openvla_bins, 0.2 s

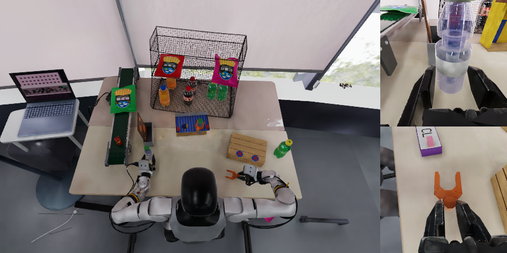R 247 251 1086, -72 15 68, 29 -82 49, 14. L -219 157 1146, 3 -78 63, 100 2 -3, 40. Camera 1126, 2 -51 -86

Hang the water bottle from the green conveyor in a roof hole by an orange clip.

117 118 126 128 132 135 0 142 123 126 128 131 130 0
